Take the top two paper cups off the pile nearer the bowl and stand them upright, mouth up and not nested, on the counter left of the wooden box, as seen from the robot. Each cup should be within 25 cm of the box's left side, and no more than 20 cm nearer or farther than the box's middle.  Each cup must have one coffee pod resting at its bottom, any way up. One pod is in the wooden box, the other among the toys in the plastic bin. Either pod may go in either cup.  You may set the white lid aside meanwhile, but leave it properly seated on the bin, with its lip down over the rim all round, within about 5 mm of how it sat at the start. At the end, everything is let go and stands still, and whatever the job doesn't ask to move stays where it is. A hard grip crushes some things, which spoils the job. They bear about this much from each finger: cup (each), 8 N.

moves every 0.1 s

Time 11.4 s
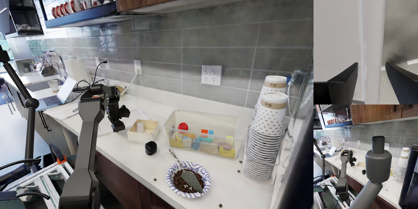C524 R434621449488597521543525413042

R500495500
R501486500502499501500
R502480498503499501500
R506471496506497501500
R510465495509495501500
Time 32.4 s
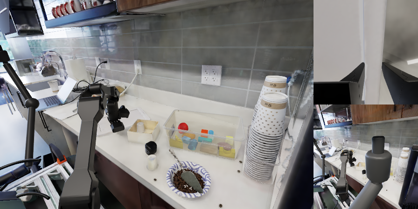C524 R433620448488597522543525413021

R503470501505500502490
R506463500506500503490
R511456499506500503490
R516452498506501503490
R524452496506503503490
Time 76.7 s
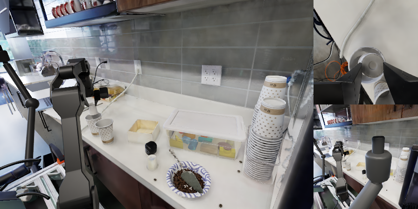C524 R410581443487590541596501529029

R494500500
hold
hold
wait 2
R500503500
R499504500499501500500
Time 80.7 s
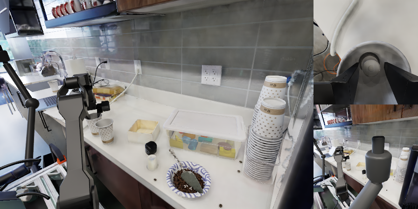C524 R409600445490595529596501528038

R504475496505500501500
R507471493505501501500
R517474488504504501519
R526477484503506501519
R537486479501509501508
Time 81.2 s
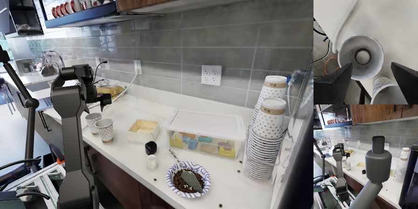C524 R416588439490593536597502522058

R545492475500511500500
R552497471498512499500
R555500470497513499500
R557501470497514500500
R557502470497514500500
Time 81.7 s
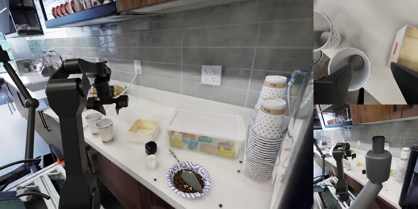C524 R443586425499594534600501500057

R555502469497513500500
R553503467497513500500
R547507465497513501500
R544510463497514501500
R537514459497514501500
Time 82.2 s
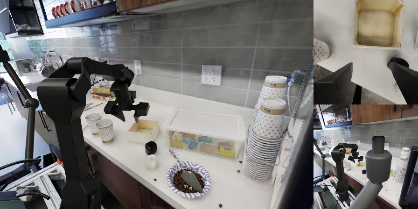C524 R467589407506596528597501476057

R532516457498513500500
R527519455498513500500
R526520454498514501500
R524521455498513501500
R523520456498513501500
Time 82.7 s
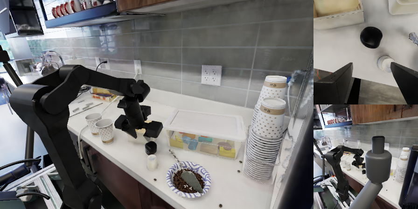C524 R480598384511597523588501453057

R519517464498510501500
R515514470498508501500
R510509480499505500500
R506505487500504500500
R503502495
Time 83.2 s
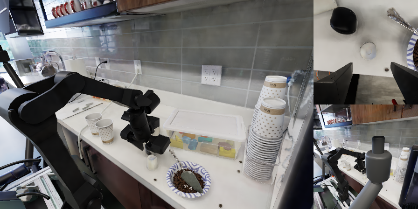C524 R486603372512597520582501443057

R501501498
hold
hold
R500503503
R501507505
R501513507500499500500
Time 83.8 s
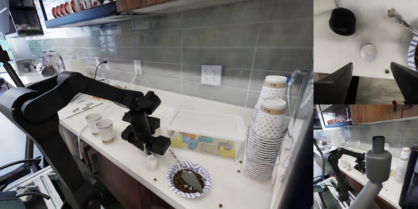C524 R486605374512597520583501444057

R502516509
R503516508
R502514505500499500500
R502513503
R502512502
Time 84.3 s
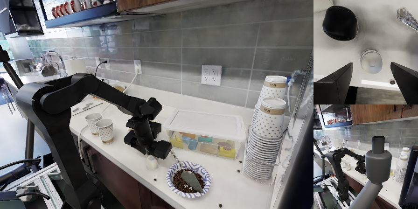C524 R487612377512597520583501445057

R501508502
R500506501
R500502501
hold
hold
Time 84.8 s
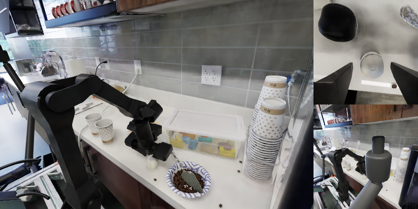C524 R488614377512597520583501445057

hold
R500500500500500500468
R500500500500500500468
R500500500500500500483
hold
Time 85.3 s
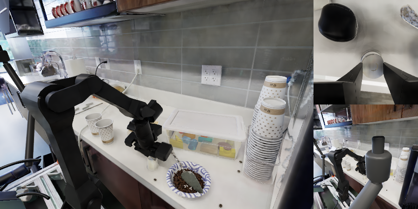C524 R488614377512597520583501445028

hold
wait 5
R500498500
R500497500
R500490500
R500483500
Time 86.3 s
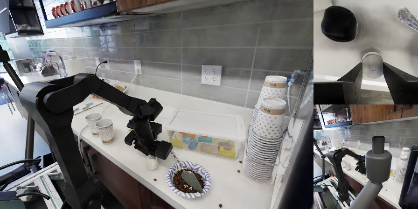C524 R488611377512597520583501445028

R499471500
R499463500
R494458507499497500500
R488458513499495501500
R480461524499491501500
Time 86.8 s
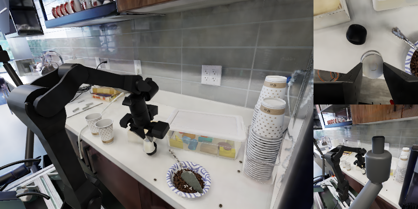C524 R484592381510597520586501450028

R474466532499488501500
R466474540499484500500
R462479545499482500500
R456485545498482500500
R454487542499482500500
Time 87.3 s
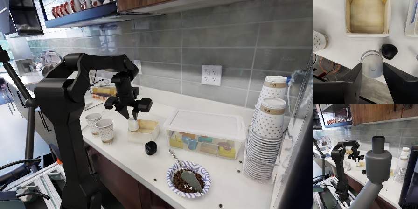C524 R466581402504598520597501476028

R449492538500482500500
R445497535499482500500
R444500531499483500500
R444502528500484500500
R453502523500487500500
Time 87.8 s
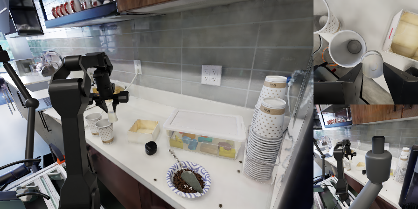C524 R440580419498598520600501505028

R461502519500489500500
R474501513500492500500
R483501509500495500500
R493501504
R498500501
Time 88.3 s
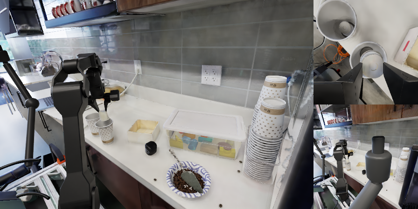C524 R430581424496598520599501515028

hold
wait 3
R500502500499500500500
R500505499497500500500
R499509499495500499500
R499513499493500499500
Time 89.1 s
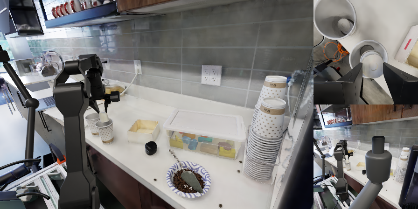C524 R430583424496599515599501515028

R499519498492499498500
R499523498492499499500
R499525499494500499500
R499526500497500499500
R500526501
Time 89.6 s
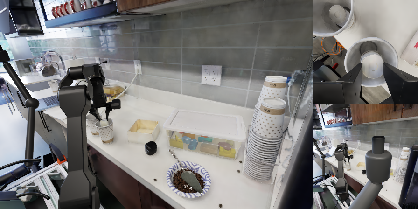C524 R429594423498600505599501516028

R499525501
R499521501
R500519500498500500500
R500514501
R500510500498500500500
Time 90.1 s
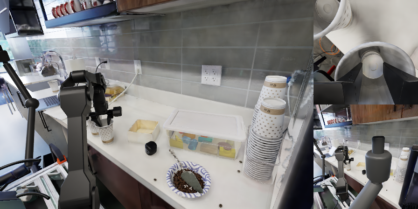C524 R429603424498600504599501516028

R500506500
R500504500
R500502500
hold
hold
hold
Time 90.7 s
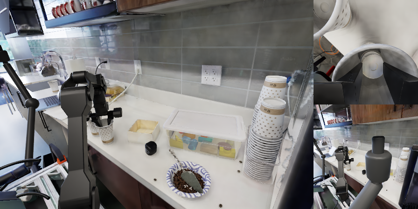C524 R429604424498600503599501516028

R500501499499500500511
R500501500499500500511
R500500500500500500506
hold
hold
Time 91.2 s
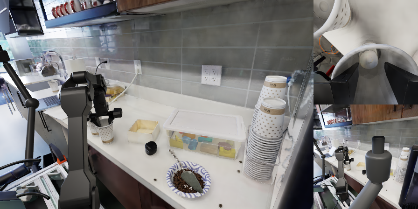C524 R429605424498600503599501516039

hold
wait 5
R500498500
R500496500
R500488499502500500500
R501481499503500500500
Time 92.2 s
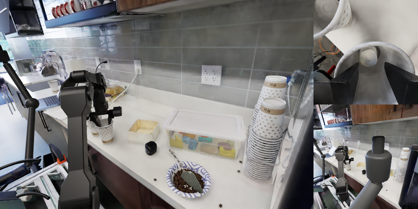C524 R429602424498600504599501516039

R502472497505500501500
R503465496506501501500
R509459495509503502540
R515458493512504502540
R522459493516505502533
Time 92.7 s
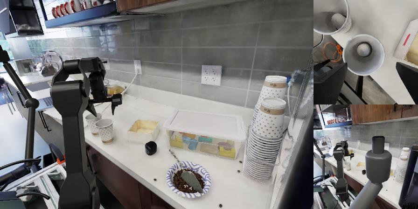C524 R434583421496598520599501512079

R526462493518506502511
R525468494517506501500
R522474495516506501500
R514483496511504501500
R509490498507503500500
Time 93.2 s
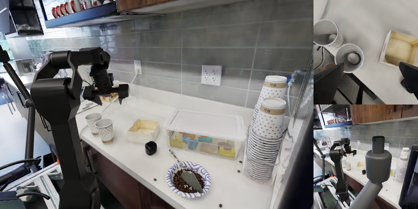C524 R444569419498590544600501503084

R505495499503501500500
R501499499
hold
hold
hold
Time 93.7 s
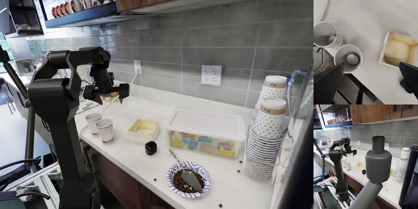C524 R445569419498589546600501502084

hold
hold
hold
hold
hold
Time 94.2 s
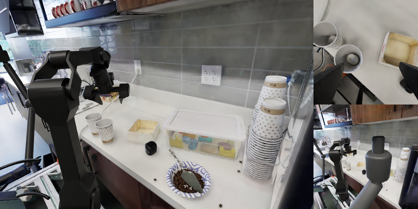C524 R445569419498589546600501502084

hold
hold
hold
hold
hold
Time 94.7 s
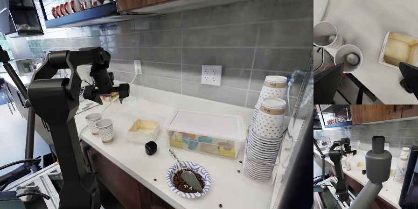C524 R445569419498589546600501502084

done
